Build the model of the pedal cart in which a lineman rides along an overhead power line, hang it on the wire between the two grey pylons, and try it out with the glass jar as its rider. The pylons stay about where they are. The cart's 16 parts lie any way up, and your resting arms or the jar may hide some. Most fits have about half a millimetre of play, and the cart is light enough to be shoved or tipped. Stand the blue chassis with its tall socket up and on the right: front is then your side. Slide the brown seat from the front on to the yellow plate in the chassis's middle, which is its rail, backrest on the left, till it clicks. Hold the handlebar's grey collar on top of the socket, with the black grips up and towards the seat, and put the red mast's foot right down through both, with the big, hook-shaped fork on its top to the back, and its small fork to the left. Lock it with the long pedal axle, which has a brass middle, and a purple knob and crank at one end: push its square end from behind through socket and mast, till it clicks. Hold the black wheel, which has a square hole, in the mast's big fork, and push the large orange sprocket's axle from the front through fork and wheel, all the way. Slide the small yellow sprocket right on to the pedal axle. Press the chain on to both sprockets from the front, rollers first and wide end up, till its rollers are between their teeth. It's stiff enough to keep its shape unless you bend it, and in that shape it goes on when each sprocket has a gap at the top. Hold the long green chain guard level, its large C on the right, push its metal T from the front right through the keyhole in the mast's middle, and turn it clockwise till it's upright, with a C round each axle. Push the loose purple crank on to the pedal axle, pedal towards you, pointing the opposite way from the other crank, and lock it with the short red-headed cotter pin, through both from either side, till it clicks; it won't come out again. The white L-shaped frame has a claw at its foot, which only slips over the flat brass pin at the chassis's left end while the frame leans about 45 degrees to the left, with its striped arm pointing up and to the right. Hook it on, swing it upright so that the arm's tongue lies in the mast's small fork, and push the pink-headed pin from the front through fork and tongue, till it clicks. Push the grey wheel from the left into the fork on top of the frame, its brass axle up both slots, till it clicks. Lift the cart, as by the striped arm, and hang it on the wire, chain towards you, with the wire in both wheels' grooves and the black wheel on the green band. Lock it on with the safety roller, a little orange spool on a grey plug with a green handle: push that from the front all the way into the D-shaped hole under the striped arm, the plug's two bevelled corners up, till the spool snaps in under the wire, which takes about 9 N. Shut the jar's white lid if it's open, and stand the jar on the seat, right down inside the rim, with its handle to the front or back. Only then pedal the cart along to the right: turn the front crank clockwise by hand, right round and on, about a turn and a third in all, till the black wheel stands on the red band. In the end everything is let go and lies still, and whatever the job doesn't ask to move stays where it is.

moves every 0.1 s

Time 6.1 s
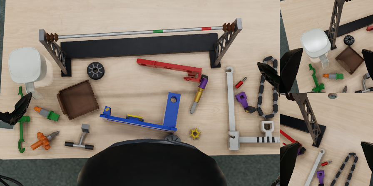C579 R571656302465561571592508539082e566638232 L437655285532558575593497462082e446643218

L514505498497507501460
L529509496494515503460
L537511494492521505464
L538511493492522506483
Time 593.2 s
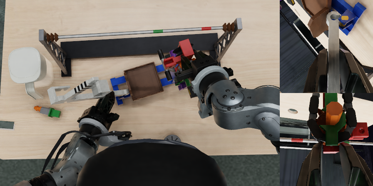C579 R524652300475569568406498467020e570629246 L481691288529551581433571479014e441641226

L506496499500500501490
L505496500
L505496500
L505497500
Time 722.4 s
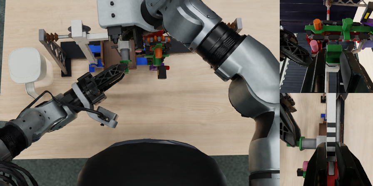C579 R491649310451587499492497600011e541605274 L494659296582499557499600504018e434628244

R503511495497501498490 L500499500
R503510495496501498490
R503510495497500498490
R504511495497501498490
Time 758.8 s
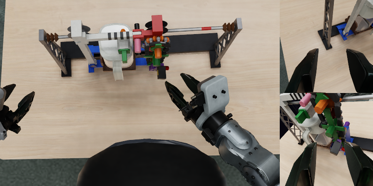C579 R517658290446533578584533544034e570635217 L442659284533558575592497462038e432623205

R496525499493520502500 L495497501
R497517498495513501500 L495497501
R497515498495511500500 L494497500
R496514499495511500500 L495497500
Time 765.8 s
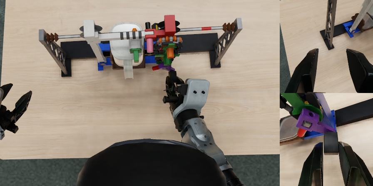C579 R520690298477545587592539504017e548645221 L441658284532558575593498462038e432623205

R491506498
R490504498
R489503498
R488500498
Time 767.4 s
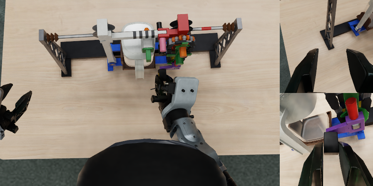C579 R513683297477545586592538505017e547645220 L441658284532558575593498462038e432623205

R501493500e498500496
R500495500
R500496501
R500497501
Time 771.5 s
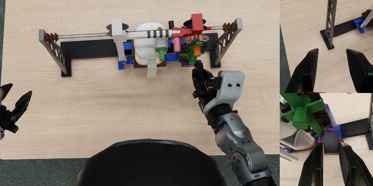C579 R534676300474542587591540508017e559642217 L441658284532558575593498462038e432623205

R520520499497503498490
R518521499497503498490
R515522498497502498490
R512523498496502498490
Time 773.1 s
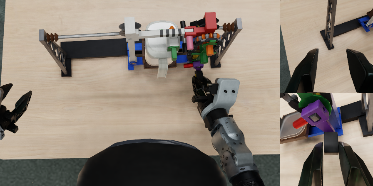C579 R536691299477545586592539505017e555644220 L441658284532558575593498462038e432623205

R498502501
R499501501
hold
hold
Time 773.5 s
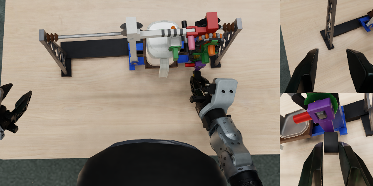C579 R535691299476545586592539505017e554644220 L441658284532558575593498462038e432623205

hold
hold
hold
hold
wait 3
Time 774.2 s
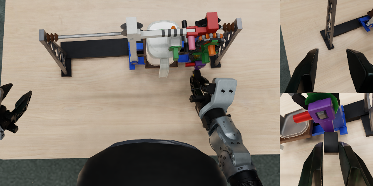C579 R535691299477545586592538505017e554644221 L441658284532558575593498462038e432623205

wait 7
R500500500500500500527
R500500500500500500527
R500501499500500500521
hold
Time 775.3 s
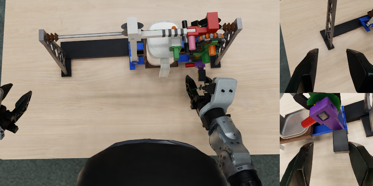C579 R535691299477545586592539505043e554644221 L441658284532558575593498462038e432623205

hold
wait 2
R501500498
R501499496
R503495489
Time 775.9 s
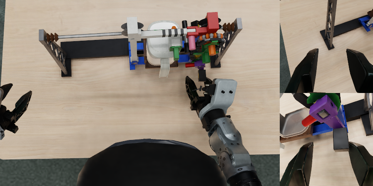C579 R535691298477545586592539505043e554644219 L441658284532558575593498462038e432623205

R506491483
R507488480
R505486481
R504487484
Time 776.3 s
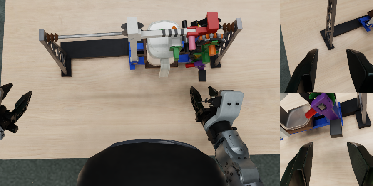C579 R537688292477545586592538505043e557642213 L441658284532558575593498462038e432623205

R503489487
R503493490
R503494491
R503495492
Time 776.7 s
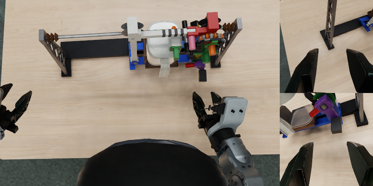C579 R538685288477545586592538505043e558640208 L441658284532558575593498462038e432623205

R503495492
R503496492
R504497491
R504497492
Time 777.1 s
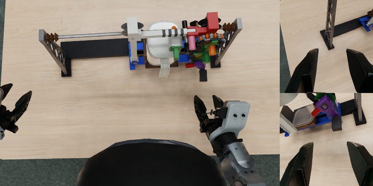C579 R539684285476544586592538505043e559638206 L441658284532558575593498462038e432623205

R503498495
R502498498
R502499499
R502499498
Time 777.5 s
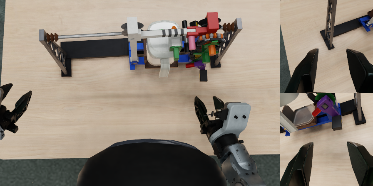C579 R539683285476544587592538506043e559638205 L441658284532558575593498462038e432623205

R502500498
R502500498
R502500498
R502500498
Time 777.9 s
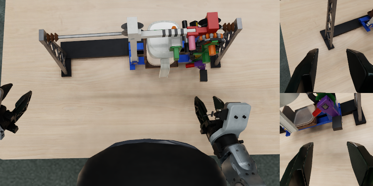C579 R539683285476544587592538506043e559638205 L441658284532558575593498462038e432623205

R502500498
R503501498
R503501498
R502501499
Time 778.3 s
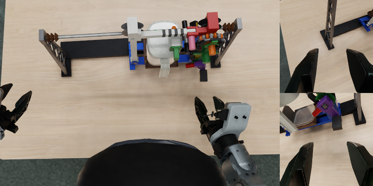C579 R539683284476544587592538506043e559638205 L441658284532558575593498462038e432623205

R502500499
R502500499
R502501499
R502501499
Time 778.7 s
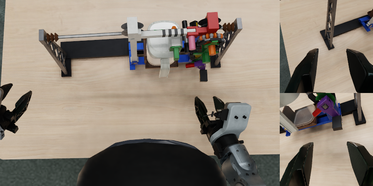C579 R539683285476544587592538506043e559638205 L441658284532558575593498462038e432623205

R502501498
R502501498
R502501499
R502500499
R502501499
R502501499
R502500499
R502501499
R502501499
R502501499
R502501498
R502501498
R502501499
R502500499
R502500499
R502501499
R502501499
R502501499
R502501499
done
